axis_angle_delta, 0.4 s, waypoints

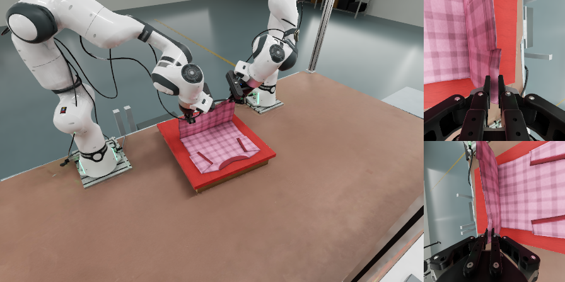R 142 -124 236, -50 18 -84, 83 -15 -53, 12. L 161 113 255, -58 -12 -80, -81 11 57, 12. Camera 962 -546 878, -63 43 -65, 56 83 0

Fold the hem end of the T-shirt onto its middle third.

right position: 4.8 0.5 -2.0; rotation: 0.32 0.93 0.15 11.0; gripper: 0.0
left position: 5.8 -0.6 -3.6; rotation: 0.41 0.91 -0.12 8.5; gripper: 0.0
